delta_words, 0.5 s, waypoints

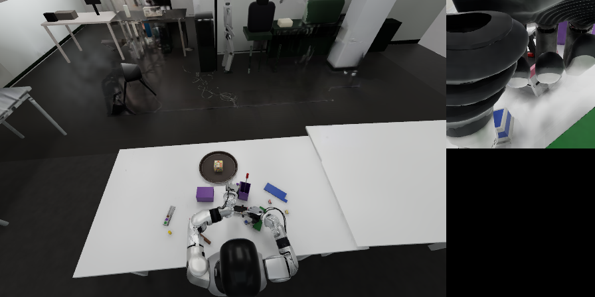R 112 1040 339, -44 86 -28, 57 2 -82, 38, tips -8 -76 133, -9 -127 132, 4 -79 86, 19 -84 84, 33 -87 74. L 46 938 446, 0 100 3, 18 -3 98, 55, tips -16 64 137, -17 133 134, -1 79 85, 14 83 83, 28 83 77. Camera 1062, -1 77 64, 100 2 0

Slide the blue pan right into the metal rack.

R left 2 down 8 near 4 ccw 1 tipright 1 close 38t503490496i502512498m500500500r500500500 L right 0 tipaway 0 open 3t500501500i500500500
